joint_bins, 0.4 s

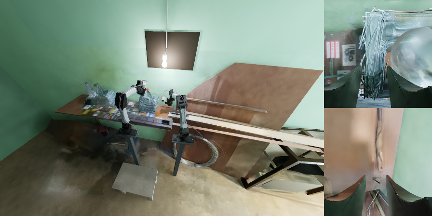R joints 21 123 99 -35 -18 -73, 488 -105 83, 34 46 -82, 91 4 40, 31. L joints -12 93 86 -32 -11 5, 447 251 245, 79 3 -61, -11 -97 -20, 39. Camera -632 -168 934, 77 11 -63, 14 -99 0

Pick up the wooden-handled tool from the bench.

128 132 132 128 128 128 88 128 128 128 128 128 128 113
